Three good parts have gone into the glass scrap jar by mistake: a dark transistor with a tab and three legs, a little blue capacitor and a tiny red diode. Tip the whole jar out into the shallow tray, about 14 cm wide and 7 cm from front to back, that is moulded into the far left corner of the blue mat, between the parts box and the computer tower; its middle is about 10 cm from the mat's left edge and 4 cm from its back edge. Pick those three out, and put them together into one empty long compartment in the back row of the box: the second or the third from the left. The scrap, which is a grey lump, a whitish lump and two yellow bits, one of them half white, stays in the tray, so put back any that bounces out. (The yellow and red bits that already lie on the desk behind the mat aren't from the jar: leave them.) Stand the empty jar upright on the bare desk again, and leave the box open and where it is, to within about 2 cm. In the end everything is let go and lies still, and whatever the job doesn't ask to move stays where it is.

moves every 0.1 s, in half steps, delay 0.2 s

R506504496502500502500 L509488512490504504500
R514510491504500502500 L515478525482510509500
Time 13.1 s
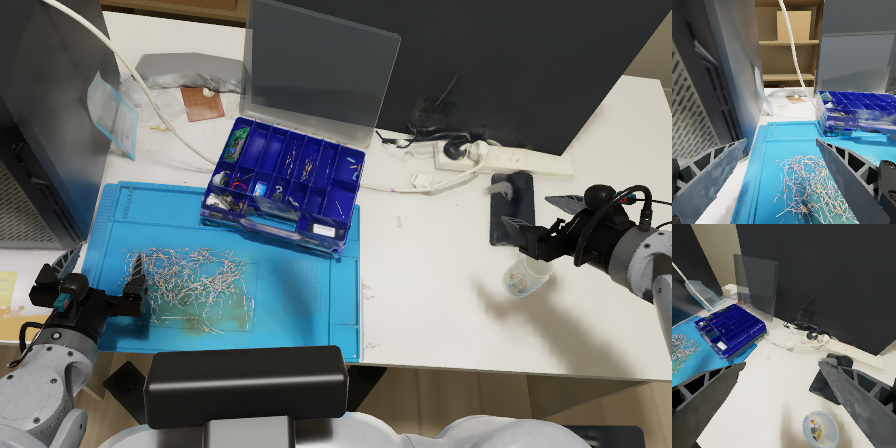C561 R587653343462560571589503545082e608616219 L440686335508530595600500492083e418654199

R523520485506502502500 L520454539483514513500
R527522483506502504500 L520452543481514515500
R529524481506502504500 L522446545483516515500
R531524480508502504500 L522446543483516513500
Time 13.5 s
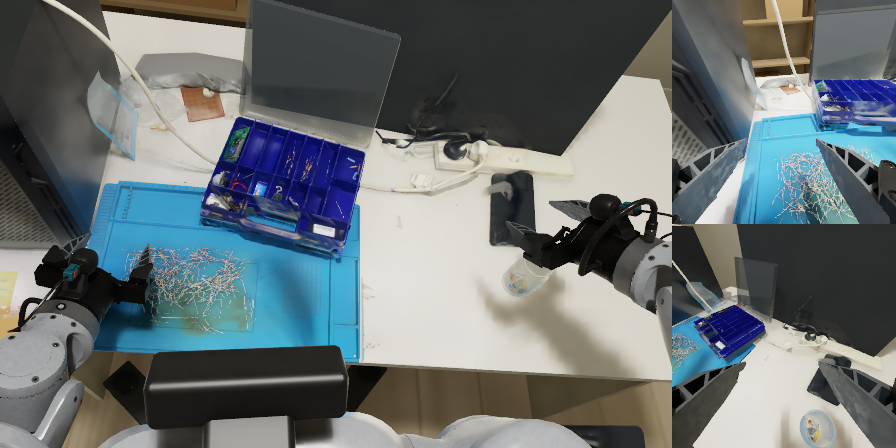C561 R589655341461556573589502546082e607616217 L443684339512546588599505484083e414658208

R531526480508502506500 L516454533487512511500
R531526480506502504500 L511460525490508508500e422476592
R529524481506502504500 L507470518490508508500e392436585
R529520483508502504500 L499474514489510513500e394422583
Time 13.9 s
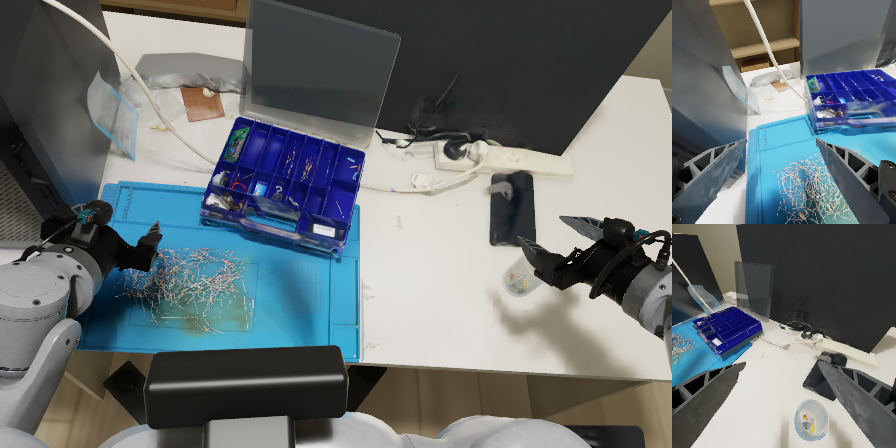C561 R595659338460550577589502545082e605617213 L447677345516558580596509475083e408664227

R531522482508502504500 L495472512489510513500
R529522483508502504500 L495470510487508513500
R529522483508502504500 L492466508485506511500e440410577
R529522483508502506500 L488462509485504511500
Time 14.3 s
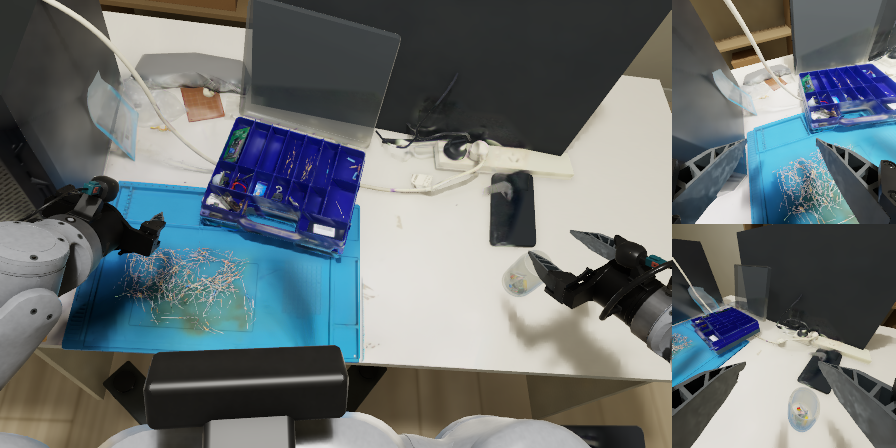C561 R600663334459545580589501545082e603618211 L449672347518567572594510468083e390651243

R529522483508502506500 L482458505483504513500
R529522483508502504500 L484456501483506511500e467396554
R527524485508502504500 L476456501487502511500
R527526485510502505500 L474460497486500509500
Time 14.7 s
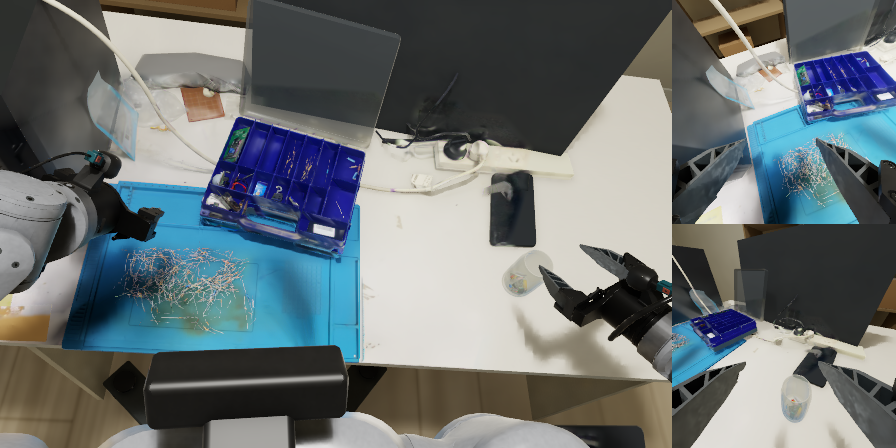C561 R606667331459538583590501544082e602621210 L448667345517578560592509461083e382634256

R523526487510502505500 L482468495488502507500e487420517
R522526491510502505500 L480468499492502506500
R516524495510502505500 L486474499492502506500
R512524497508502504500 L486476499492500504500
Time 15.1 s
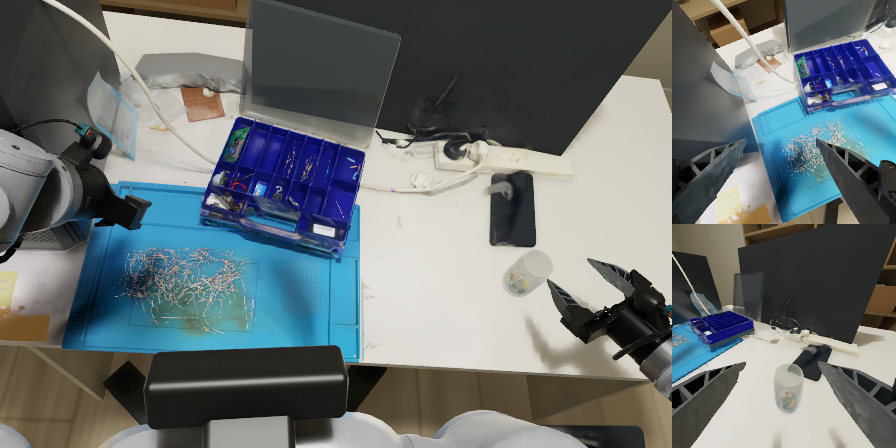C561 R611672328458531585590500544082e602624211 L445661344514585550590509458083e378617261

R506522502508500504500 L488476499494500504500
R504524504508500504500 L488478499494500504500
R500524506508500504500 L490478499494502504500
R498524508510500505500 L490476499494502504500
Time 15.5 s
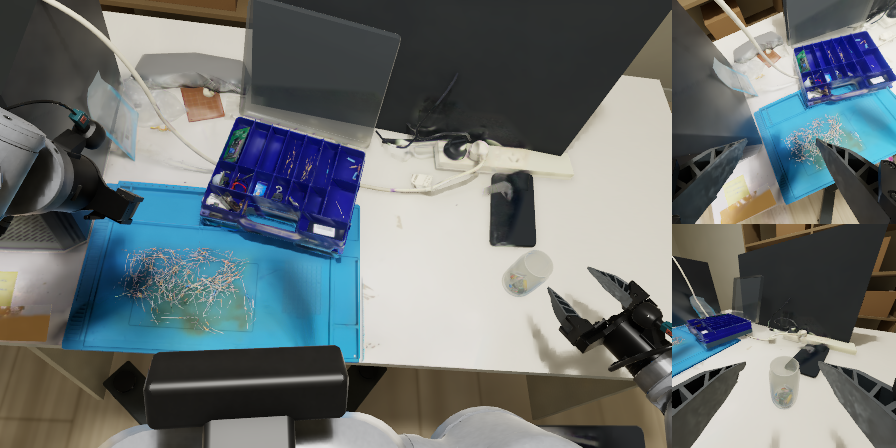C561 R613678327459525588590500543082e602628213 L443658342513589544590509457083e378606263

R496522508510500505500 L488474497492502504500
R496524508508502504500 L486474495490502504500
R496518508508502504500 L480466493488502507500
R498516506506500504500 L478460491484502509500
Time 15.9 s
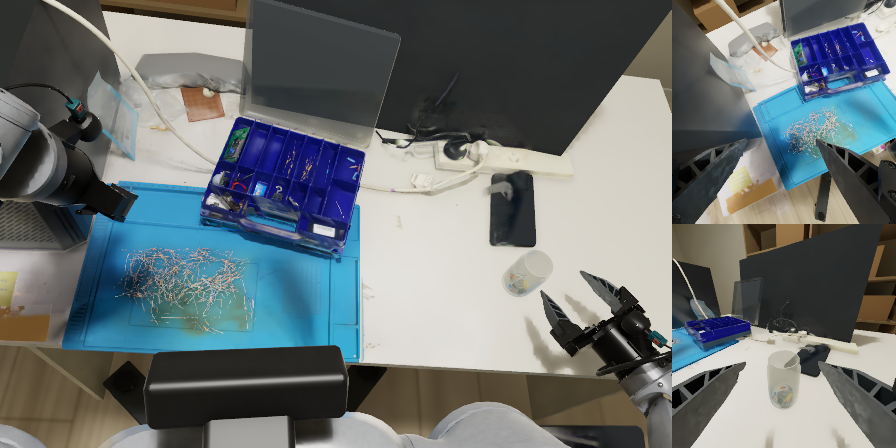C561 R613683328458518589590500543082e602633216 L443655340512592537588507454083e380591262

R500508504 L472456491483502513500
L470456492483502513500
R500498504 L469458490483502513500
R498498502 L471460489483502511500
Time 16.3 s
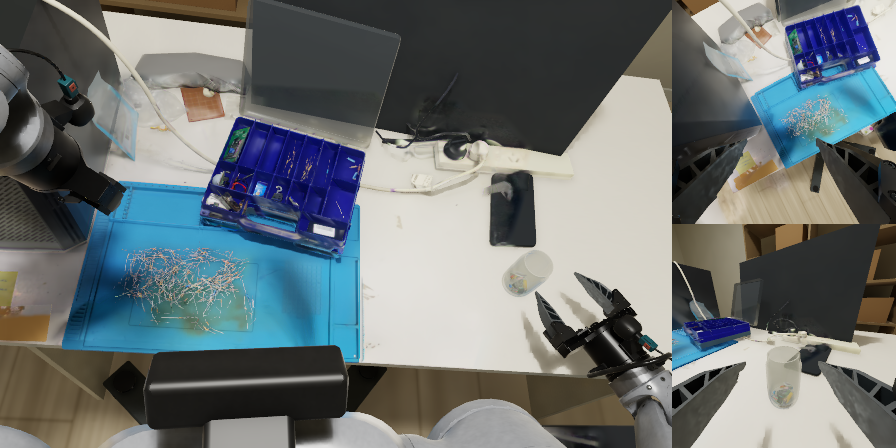C561 R612686329458515590591500542082e601636217 L440648336510597524587503450083e391567260

L471460487481502511500
L471458485481502511500e606434503
L475462487483502511500e590452505
L478466491485502511500
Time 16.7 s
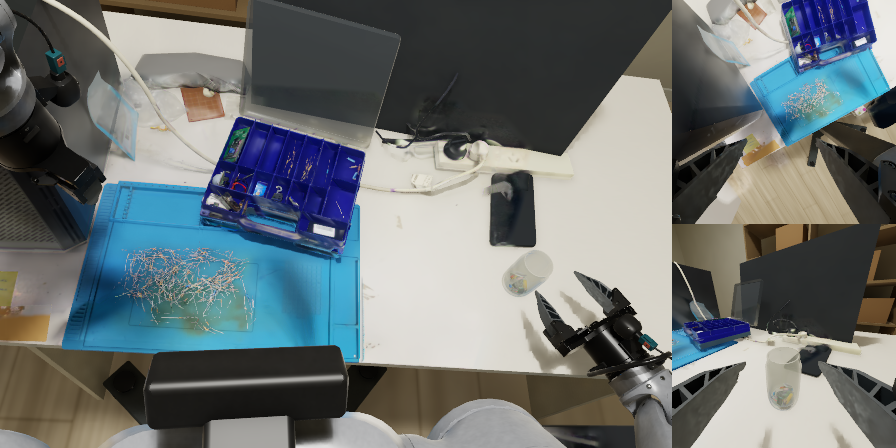C561 R612685329458515590591500542082e601636218 L436640333505599509585500447083e409549259

L488482497492500506500
L496496502e518494503
Le512496501
hold
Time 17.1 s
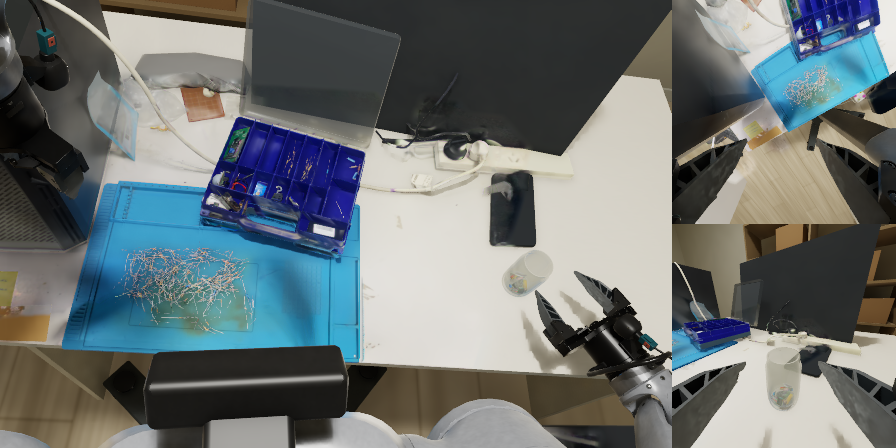C561 R612685329458514590591500542082e601636218 L433635331500600500584500446083e420543260

hold
hold
R497510510
R493522518
R488534531
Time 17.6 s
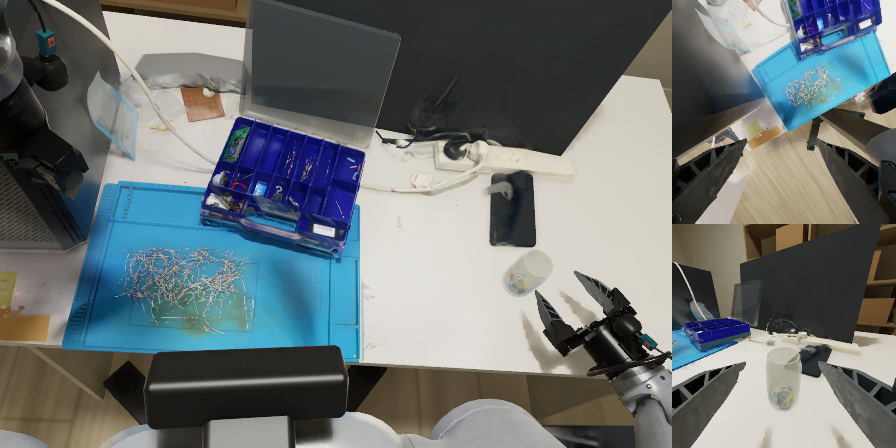C561 R612686329458514590591500542082e601637218 L433635331500600500584500446083e421543260

R486542539
R484534539
R486526537
R488518533
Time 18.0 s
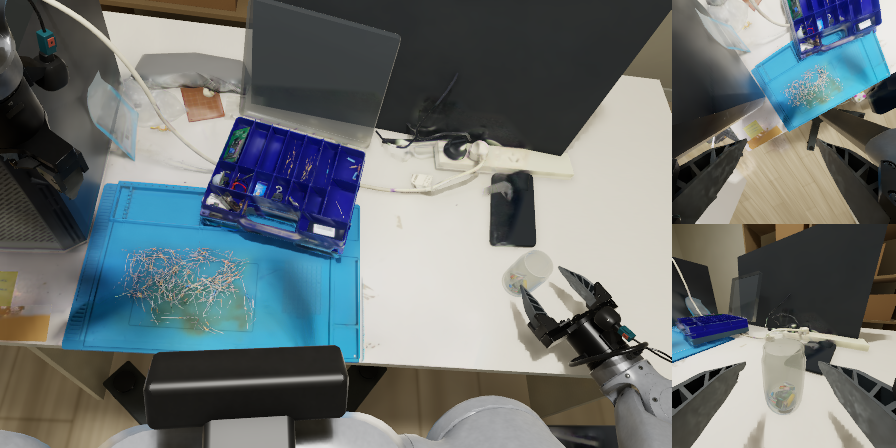C561 R609692335458515590591501542082e602641223 L433635331500600500584500446083e421543260

R490514531
R495506518502502500461
R498502506500502500461
R500504500500500500475
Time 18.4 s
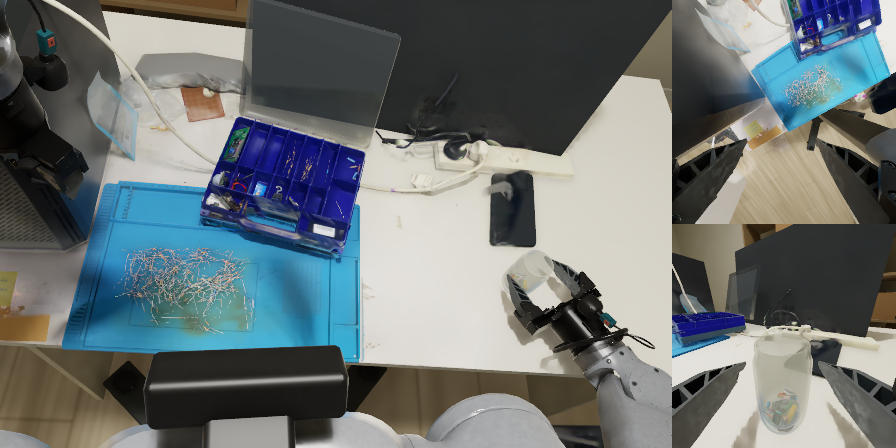C561 R607696341458514590591500542076e602644227 L433635331500600500584500446083e421543260

R500504498500500500489
R502504500498500500489
R500504498498500500489
R500492498
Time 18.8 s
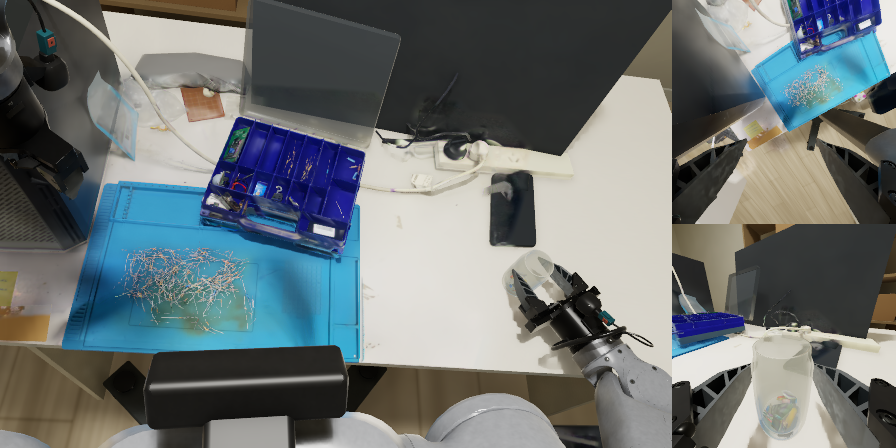C561 R607696341458514590591500542056e602644228 L433635331500600500584500446083e421543260

R500480498
R502452500
R502432502
R500454502
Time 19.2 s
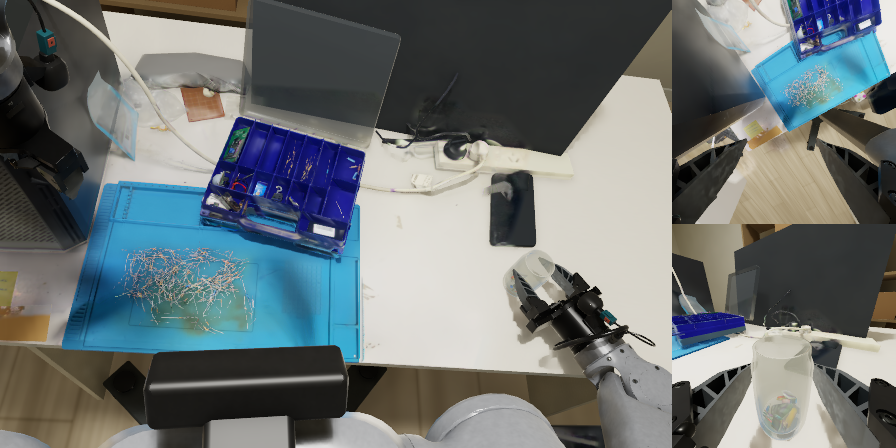C561 R607693341458515590591501542056e602643226 L433635331500600500584500446083e421543260

R498484500
hold
R500494502
R502494502
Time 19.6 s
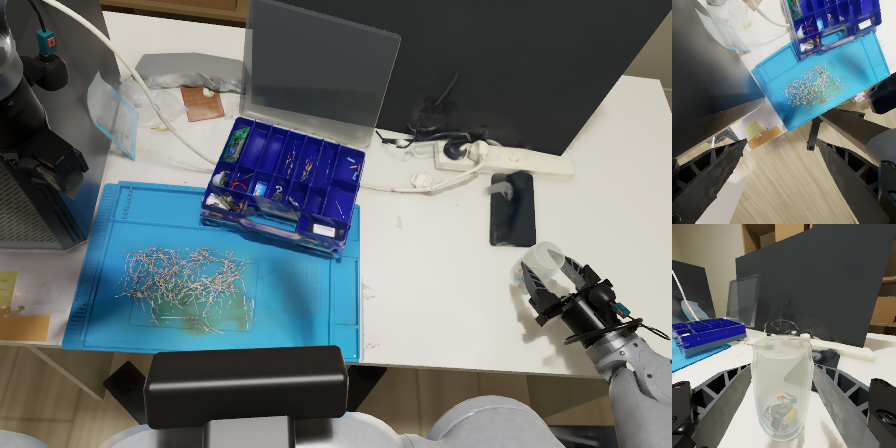C561 R607687341458515590591501542056e603639224 L433635331500600500584500446083e421543260

R502494502
R502496502
hold
hold
hold
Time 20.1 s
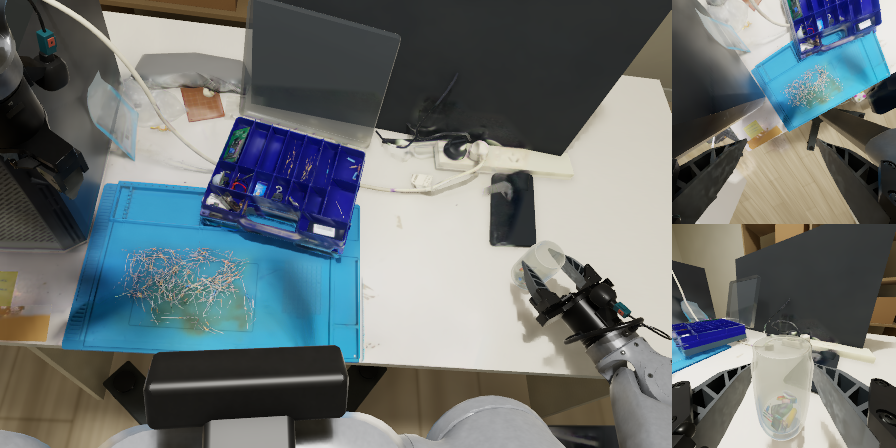C561 R607687341458515590591501542056e603639224 L433635331500600500584500446083e421543260

hold
R481482519504492494490
R460466536507484490490
R435444557513474483490
R423438568513470479490
R409436571515466477490
R401442565515464477490
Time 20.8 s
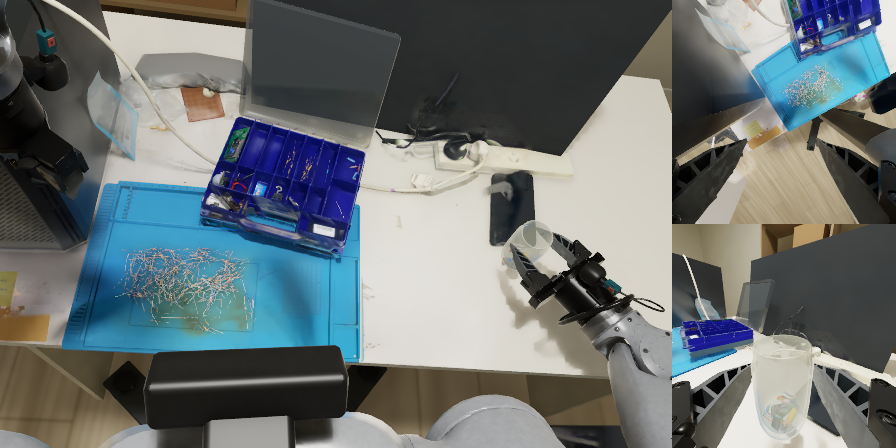C561 R598679348448514584584490553056e606637230 L433635331500600500584500446083e421543260

R390456552513474475490
R384466544511484473490
R371482524507486476490
R369490515507488478490
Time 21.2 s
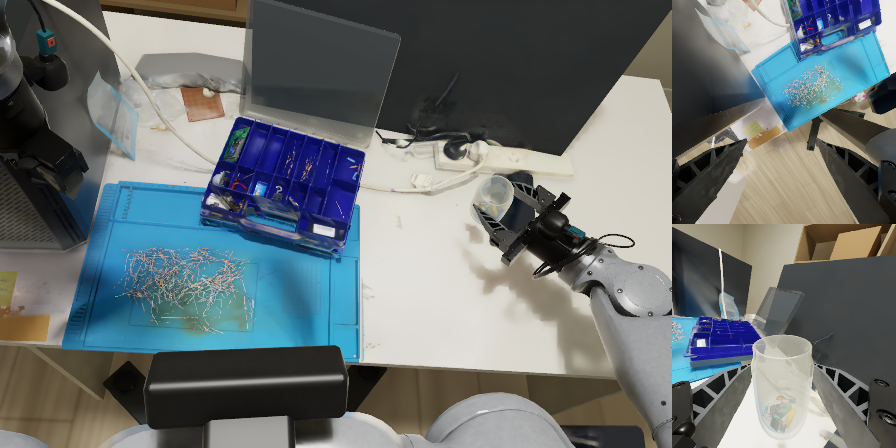C561 R579670361436517575569471566056e611633241 L433635331500600500584500446083e421543260

R368496511507488478490
R368496511507488478490
R368492513507488476490
R368488513509488476490
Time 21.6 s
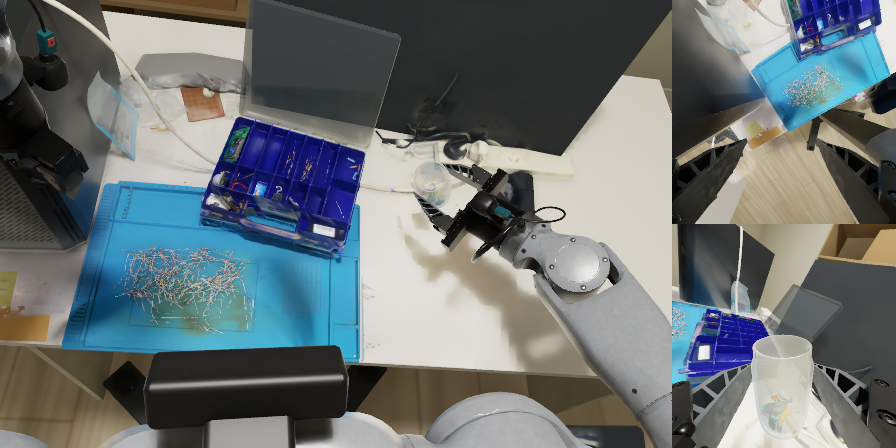C561 R554669364434525571559458569056e612631247 L433635331500600500584500446083e421543260

R369480517511488477490
R367476519511488481490
R363476519511488483490
R363478517511488481490
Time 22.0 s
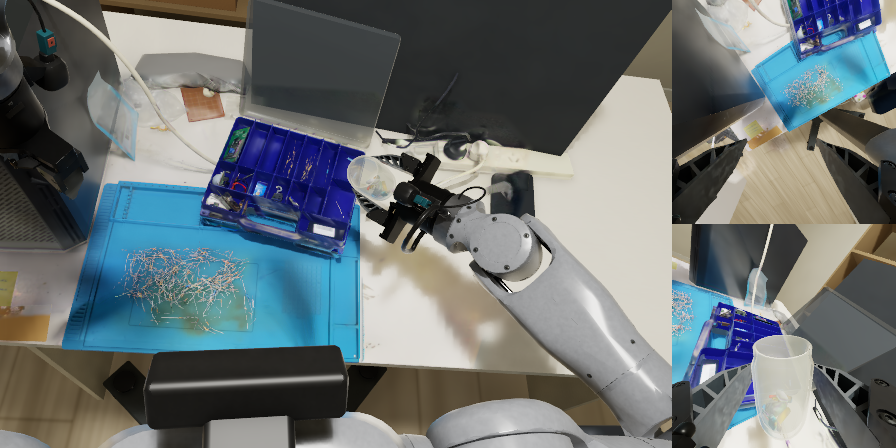C561 R529671366435536567544445572056e609636257 L433635331500600500584500446083e421543260

R360480513509488482490
R358482509509488482490
R358490503509482474490
R360496499506476464490
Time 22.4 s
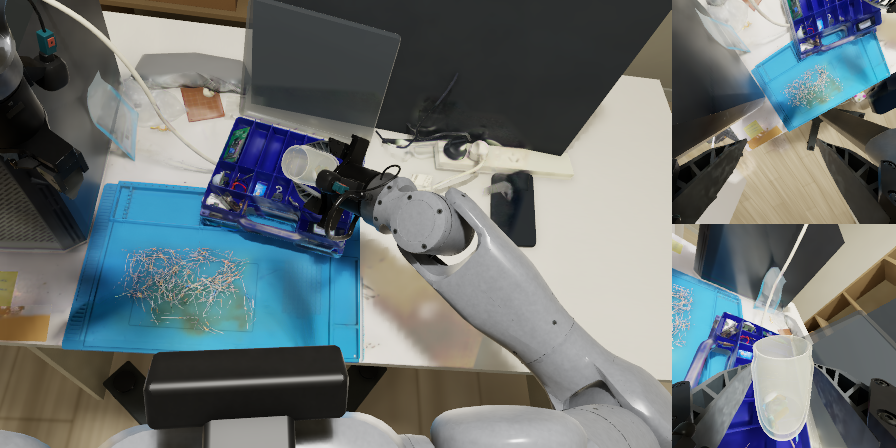C561 R504671369438544565528436571056e598650273 L433635331500600500584500446083e421543260

R364498499504476458490
R364498497504476458490
R368502495506474458490
R372508494506474456490
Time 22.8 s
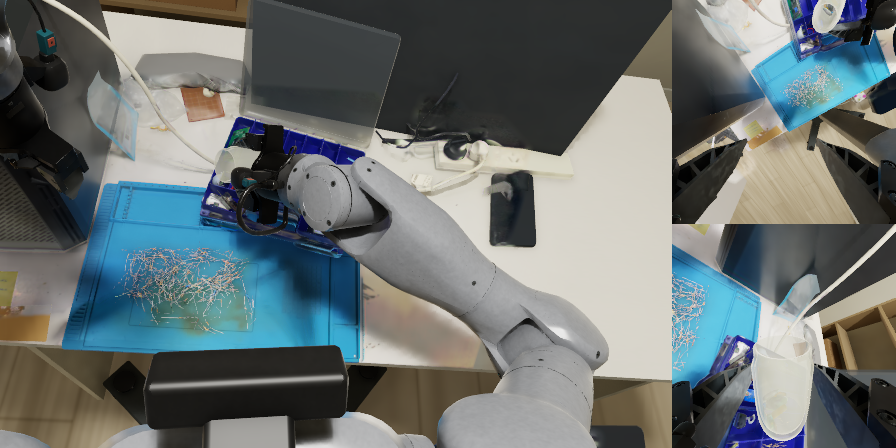C561 R479674369444561556499432573056e581651294 L433635331500600500584500446083e421543260

R394528509504476456490
R413544520504474456490
R448572541504476454490e387478530
R469586554506476454490e388494512
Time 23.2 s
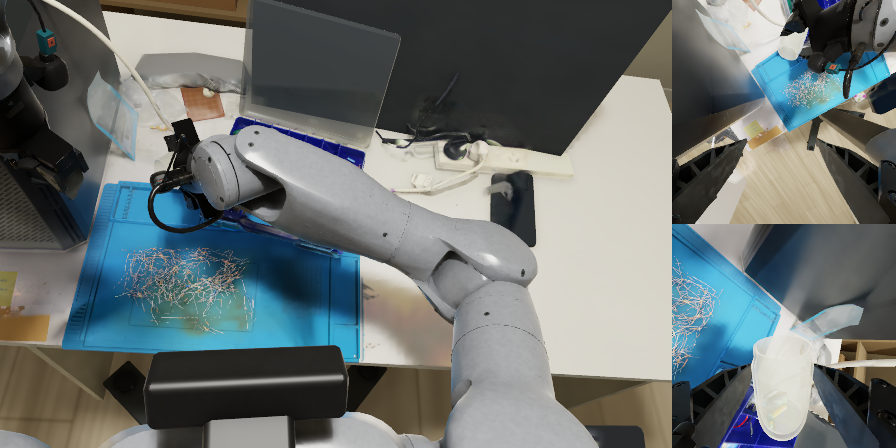C561 R458680369457577548465437569056e559642312 L433635331500600500584500446083e421543260

R480570537506478468490
R481540519509476478490
R485520517513474483490
R489518519513474485490e475518489
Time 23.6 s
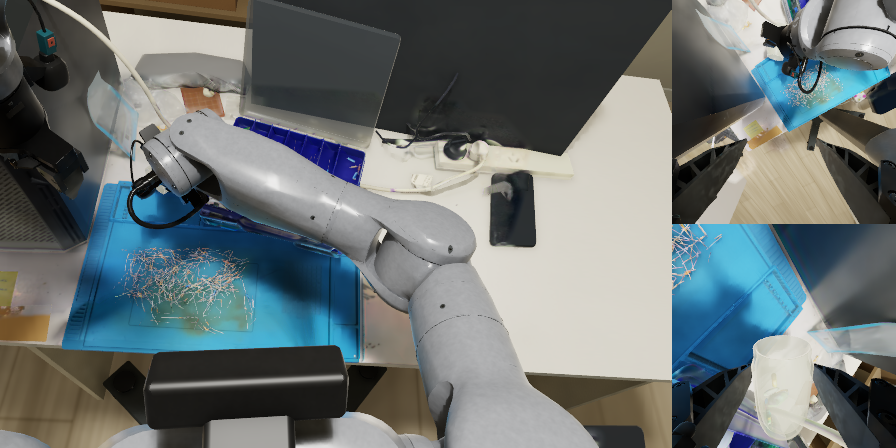C561 R453695377472585544437448558056e542640315 L433635331500600500584500446083e421543260

R491516514513474485490e477526485
R488522505507476488490
R492512500507482490490
R496500504508488494490
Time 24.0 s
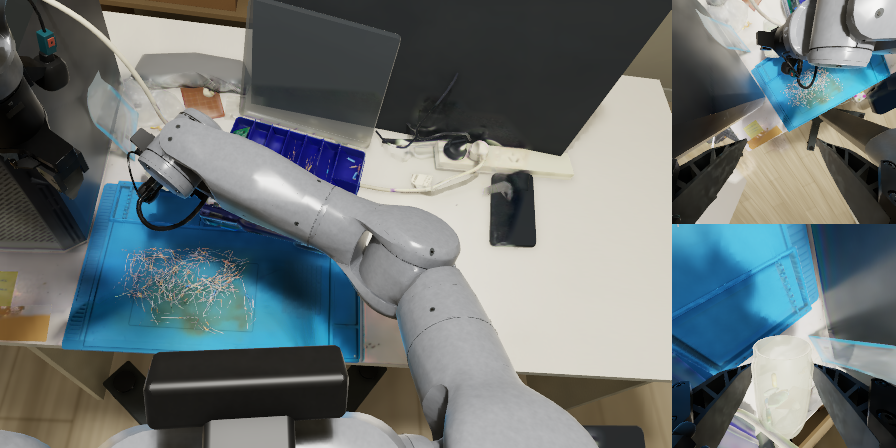C561 R452699381472584547422452540056e538641314 L433635331500600500584500446083e421543260

R496496502508490496490e493524486
R500496504508492494490e493530482
R494506490502492498490
R492502492506490498490
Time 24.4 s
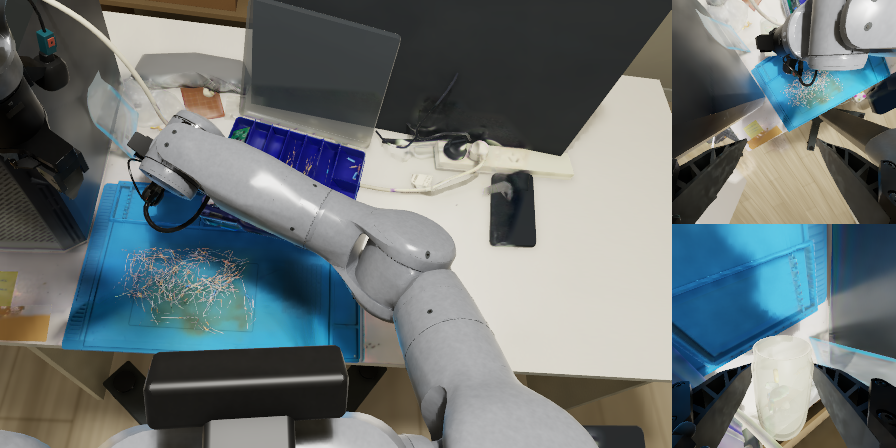C561 R452699382473583549416455531056e537643313 L433635331500600500584500446083e421543260

R496498498508490496490
R500500500506490494490e498516490
R500496502506492496490e495520488
R496500494504492498490
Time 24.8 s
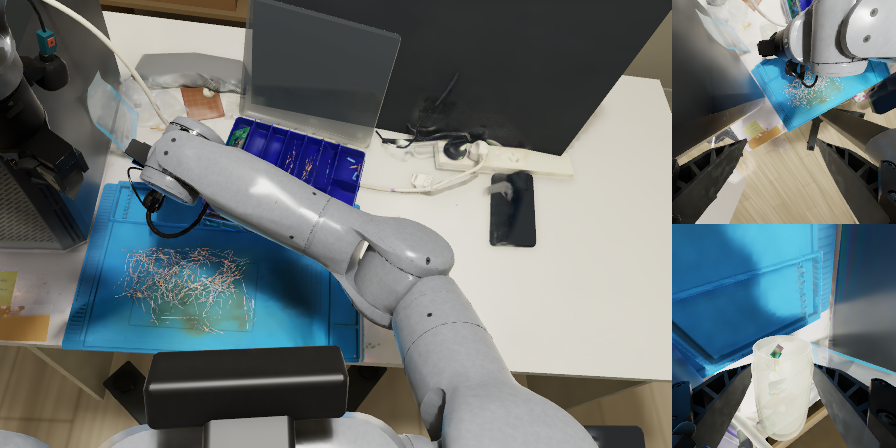C561 R452699381472582550413457524056e537645312 L433635331500600500584500446083e421543260

R494500494506490496490
R498498500508492496490
R500496502508492496490
R500496502508490496490e500514490
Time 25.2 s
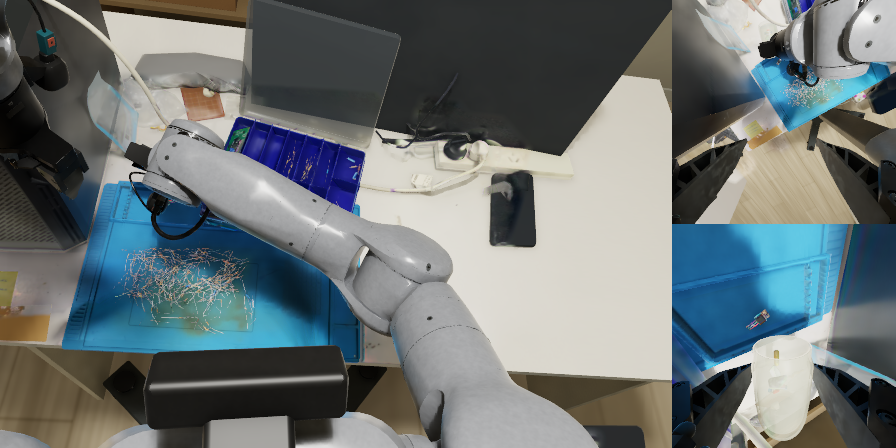C561 R452699381472582551411458517056e537647311 L433635331500600500584500446083e421543260

R500496502508490496490e499516488
R498502494504492496490
R496498496506490496490
R498496500506490496490
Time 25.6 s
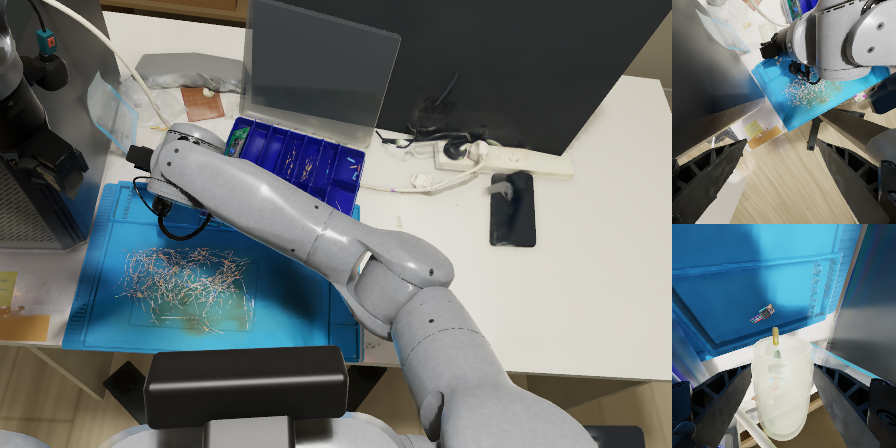C561 R452699381471580553408461510056e538649310 L433635331500600500584500446083e421543260

R500496502508492496490
R500496502508492496490e500512492
R500498500504494496490e498512492
R496500496
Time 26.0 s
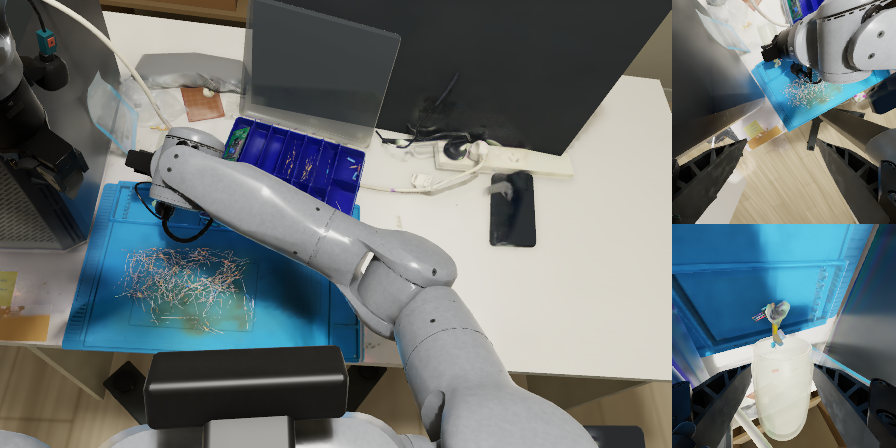C561 R452698381471579554407464502056e539649310 L433635331500600500584500446083e421543260

R494498496
R496500498
R496500498
R496500498
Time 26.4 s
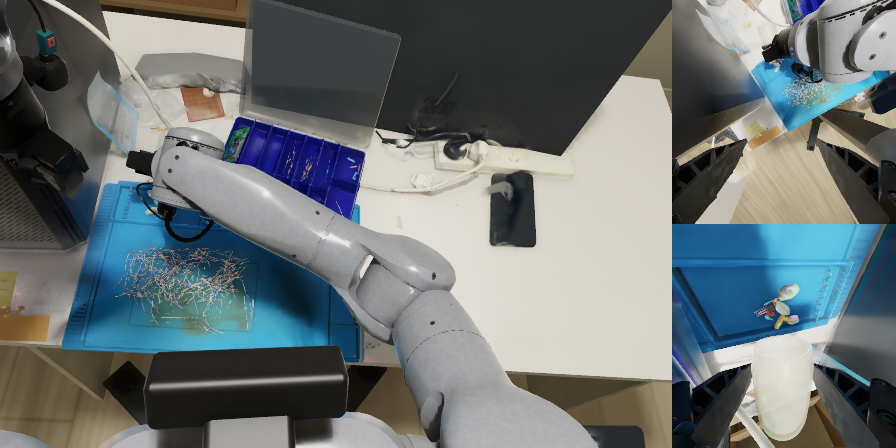C561 R453698381471579554406465501056e538650309 L433635331500600500584500446083e421543260

hold
hold
hold
hold
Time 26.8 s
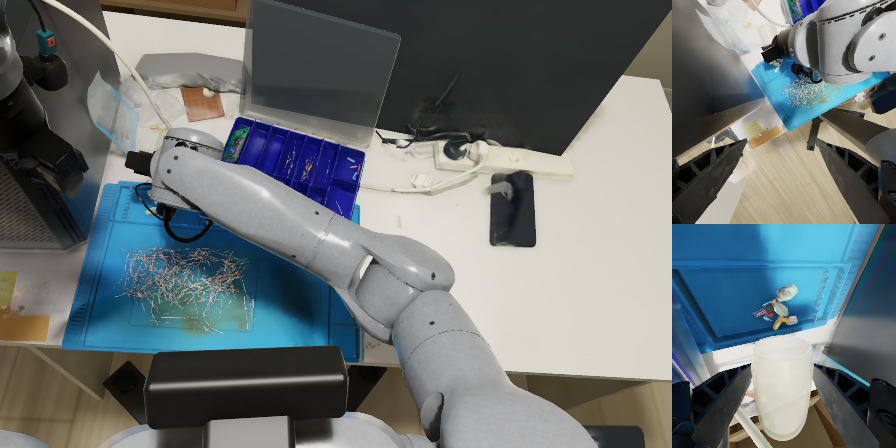C561 R452698381471579554406465500056e538650309 L433635331500600500584500446083e422543260

R500496498496510506490
R500492494491520512490
R500488490483530519490 Le536488500
R499484488479536523490 Le550484501
R497482488477538523490 L494498498
R497484486477538523490
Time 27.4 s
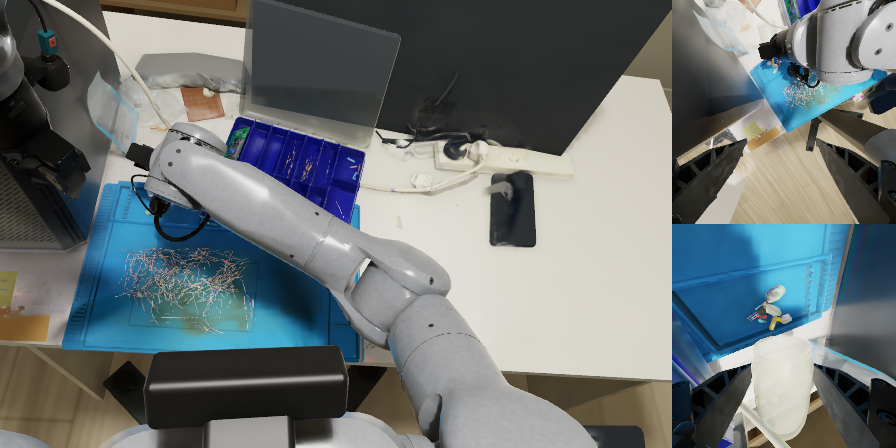C561 R453697380472580552412457520056e537651308 L433635331501600500584500446083e424542260

R497482486479538525490 Le548488504
R499482484479538525490 Le564486505
R499466476481534529490 L494500498
R500452468486530533490
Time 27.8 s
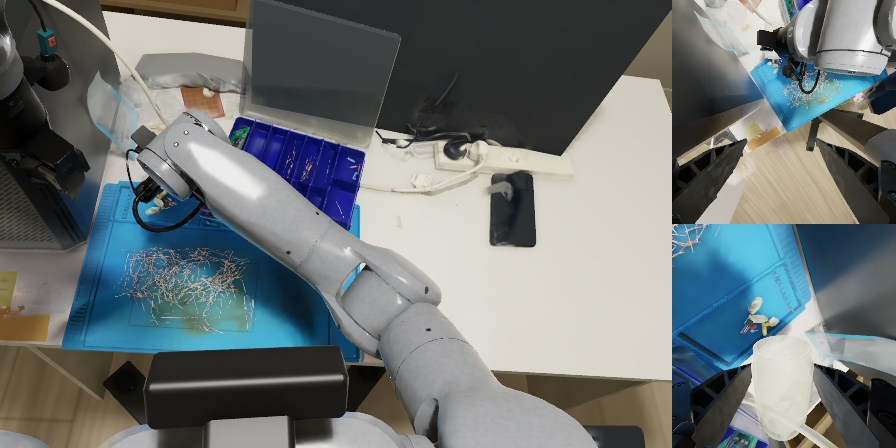C561 R453693378473583548430449550056e534654305 L433635331500600500584500446083e430540260

R514432459492524540490 Le554492505
R530422452496520544490e571538468 Le564492507
R560438467498522544490e588542458 L496498498
R583456488500522544490
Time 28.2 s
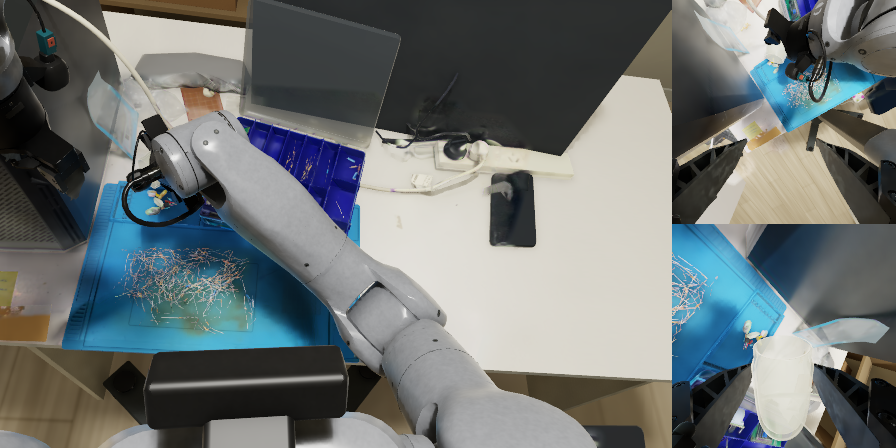C561 R454681371461579547457439567056e539660300 L433635331500600500584500446083e436539261

R608476503498522544490 Le540498506
R618484506498522544490 Le546498508
R627490508498524542490
R626494504496524542490
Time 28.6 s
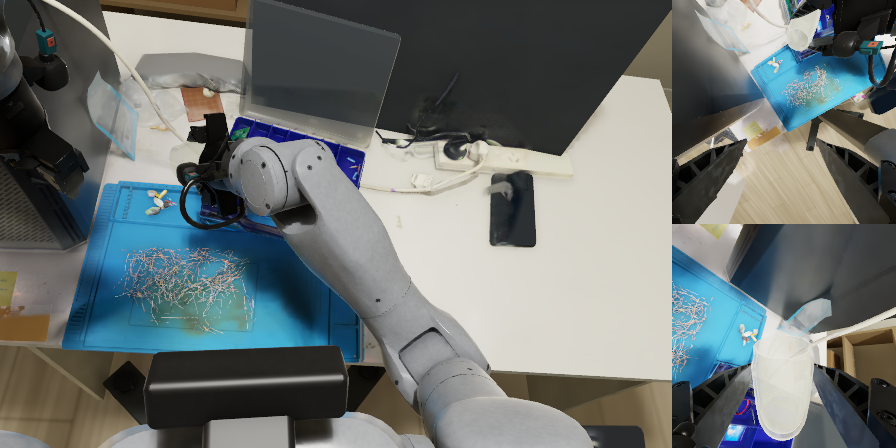C561 R469671369444563554490430571056e554668288 L433635331500600500584500446083e441539261

R626496502496522540490 L510510507500512498460
R628498498496520536490 L519518513500526498460e515504521
R628502494493516528490e546502422 L527528519500538500460e507508530
R628504492493512524490e549494437 L529532525500546502464
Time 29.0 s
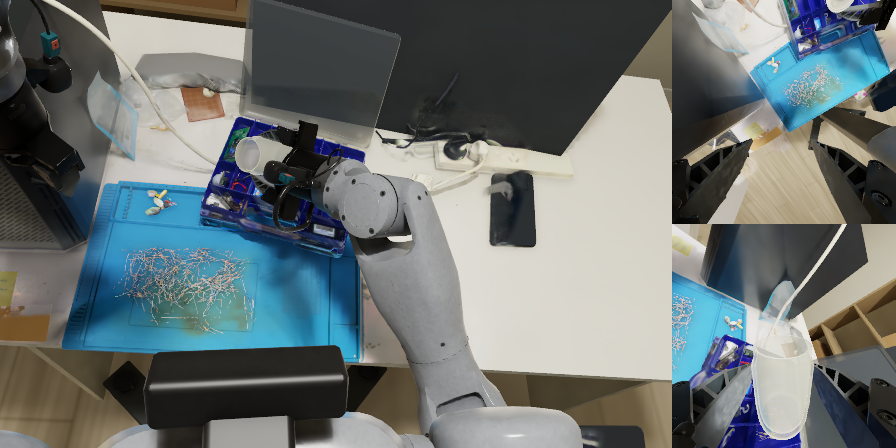C561 R493667370436545562522433571056e564675269 L434636332500600500581500441060e443539263

R630504490495510520490 L535536526500548500476
R632508487493512520490 L535536526498548498491
R629508486491510520490 L533538526498550500500
R628508488493510520490 L533538528500548500500
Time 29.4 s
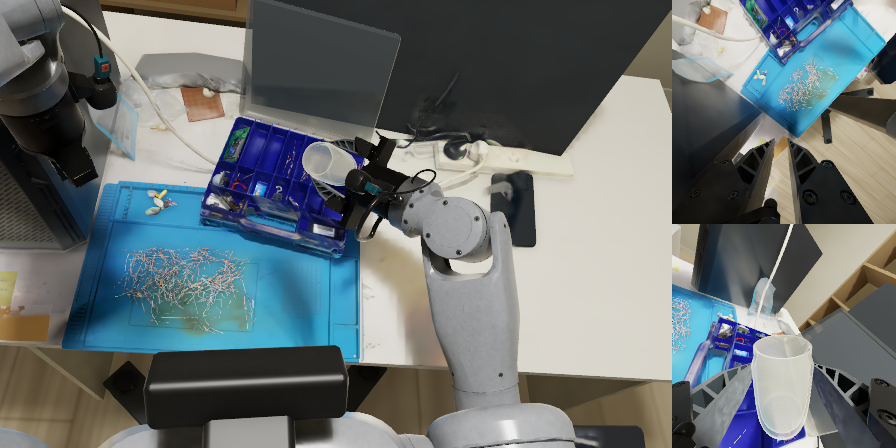C561 R518667368433535566540442571056e571674256 L440643337500600500558500419015e443541269

R628506488493512520490 L531542528500548500500e490520545
R625506486493510522490 L527544529498550500500e488524547
R628502488493510522490e533482482 L530550533498550498500
R628502490493510522490e537480488 L528556539498548498500
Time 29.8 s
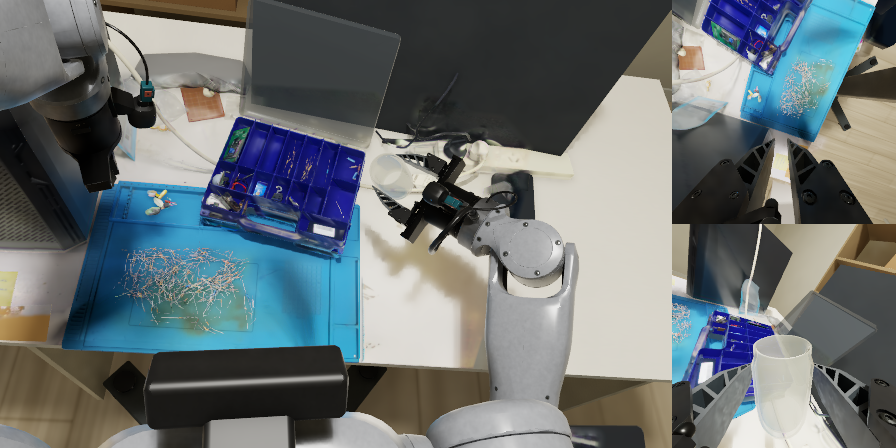C561 R543668365433527569553453571056e575673249 L446651343499600501526501403014e442544277

R627506486493510520490 L522564541498548500500
R627506484493510522490 L520568543498548502500
R623510476493512522490 L518572545498548502500
R621516470493516522490e533476478 L516576547498550500500e501560564
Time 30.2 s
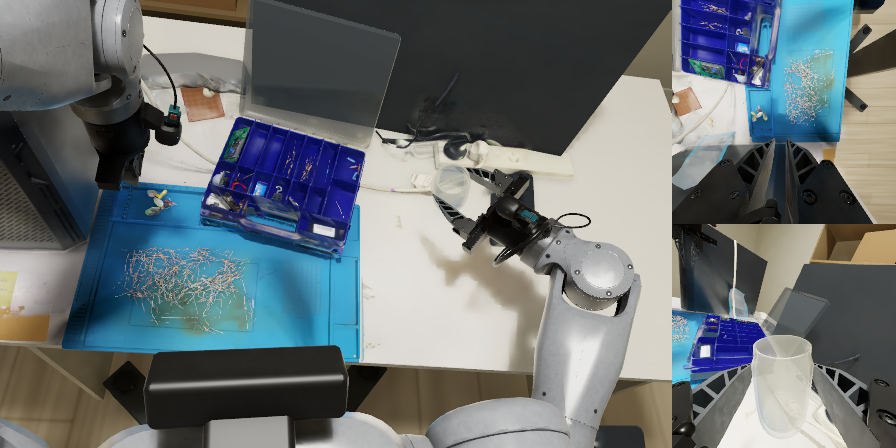C561 R568669362433519572565467569056e581670246 L451662351500600501491501400014e441552289

R610530454491524522490e520480451 L514576547498550500500e499566562
R605548441485532519490 L516576545496548500500
R591556429483534521490 L514576545496548500500
R582558424485532523490 L514578545498550500500
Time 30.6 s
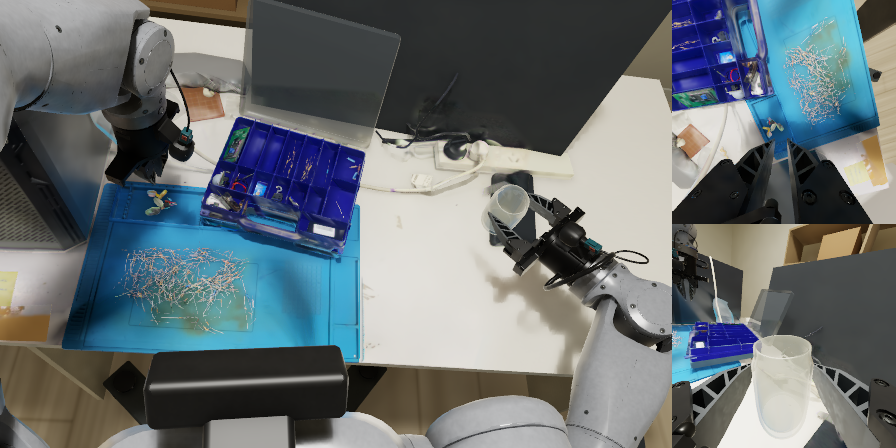C561 R591673355441513580578482560056e584667241 L454676361500600501457501410014e442563301

R561570441489524519490 L510576540498550502500
R542578460493518512490e491498474 L505574530498548502500
R519566481498508506490e500498492 L497570516498548502500e501560526
R503558490 L490566504498550502500e495552520
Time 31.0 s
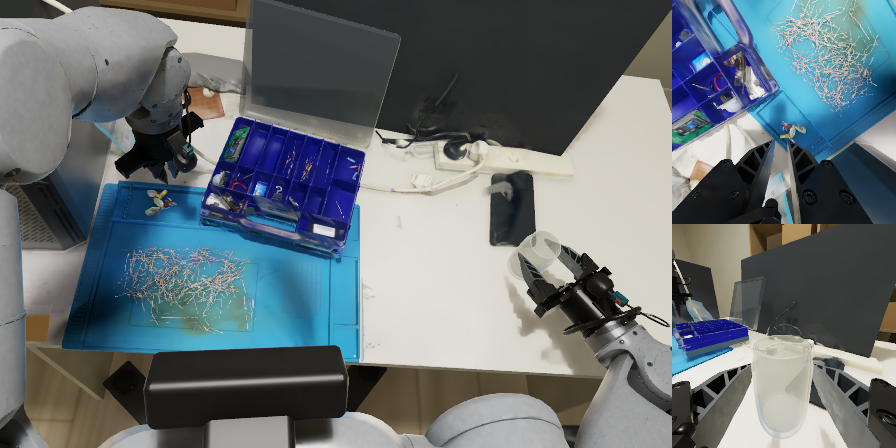C561 R605686343456514589590498544056e580668232 L456691371501600501428501431014e444577310

R500532500 L494554496496540500500
R498514504 L492544492496532502500
R498504504500500500527 L494524494498518502500
R498502502500500500527 L500508494498506502500
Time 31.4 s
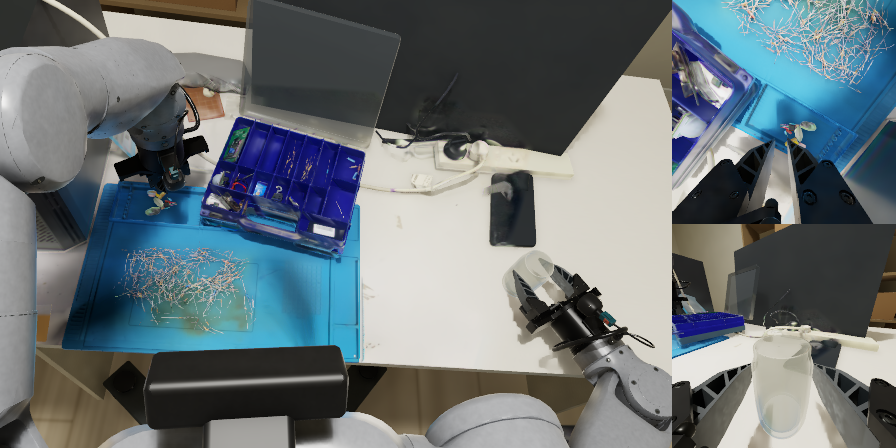C561 R607696341458514590591500542056e580668232 L454702373501600501410501456014e444586313

R498500500500500500519 L500500496
L500500496
L500500496
L500500496
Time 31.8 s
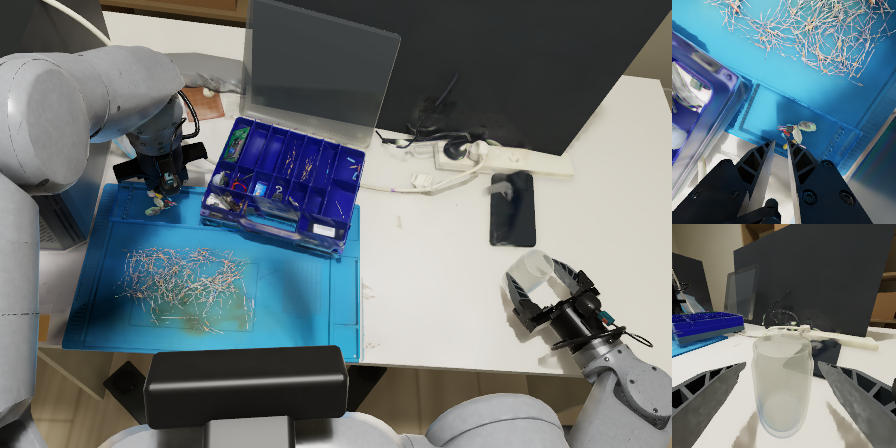C561 R607696341459514590591500542081e579668232 L454704373501600501408501460014e444588314

hold
R507496484
R514490467
R526474451
